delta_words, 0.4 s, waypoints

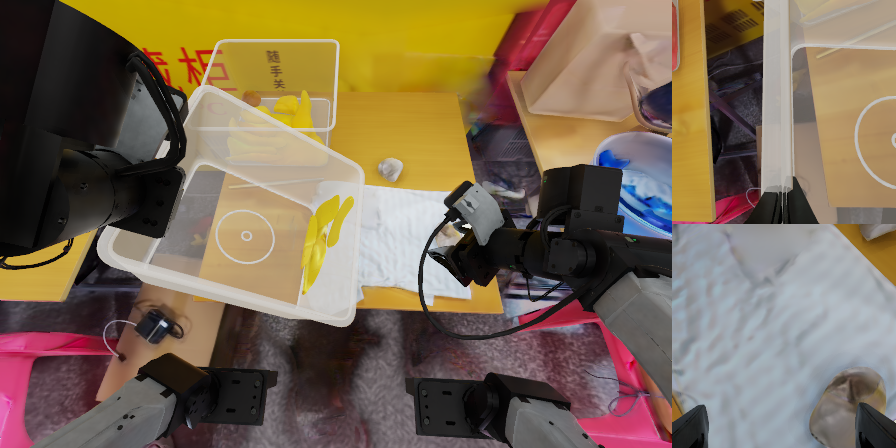R 180 443 186, -43 78 45, 71 -1 70, 69. L -220 258 184, -27 76 59, 89 44 -14, 3. Camera 547, -2 90 44, 100 2 0

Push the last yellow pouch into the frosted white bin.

R left 4 up 3 away 1 tipnear 1 ccw 1 tipleft 2 open 1 L right 6 down 39 near 1 tipaway 1 ccw 6 tipright 5 close 3
